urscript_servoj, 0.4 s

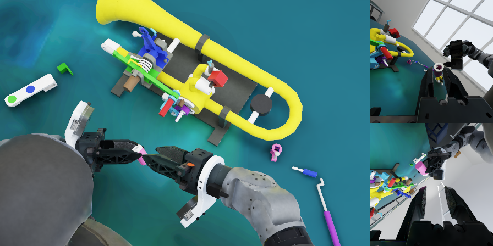R joints -64 -97 62 -32 -62 -28 -36, 195 -43 223, 7 95 -30, -68 26 69, 34. L joints -1 49 -23 -35 -78 15 -24, 199 -1 179, 37 -92 12, -72 -20 66, 17. Camera 6 -175 949, 33 14 -93, 40 -92 0
servoj([-1.1092, -1.6928, 1.0776, -0.5517, -1.0801, -0.4847, -0.6280]) # right
rq_move(151) # right
servoj([-0.0237, 0.8567, -0.3982, -0.6074, -1.3615, 0.2603, -0.4268]) # left
rq_move(202) # left

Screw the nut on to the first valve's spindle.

servoj([-1.1134, -1.6906, 1.0701, -0.5410, -1.0847, -0.4817, -0.6306]) # right
rq_move(150) # right
servoj([-0.1748, 0.8251, -0.4105, -0.3837, -1.5183, 0.3340, -0.7625]) # left
rq_move(255) # left
